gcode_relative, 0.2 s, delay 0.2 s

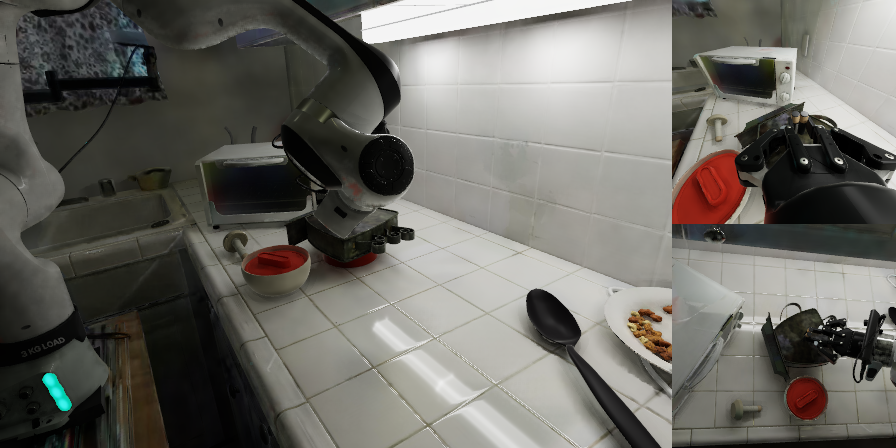R 556 -52 144, 35 86 -37, 93 -38 0, 28. Camera 170 -694 381, 45 81 -37, 86 -51 -8

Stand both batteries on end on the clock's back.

G91 G1 X0.5 Y0.5 Z0.1 A0.0 B0.0 C0.0 S0.0
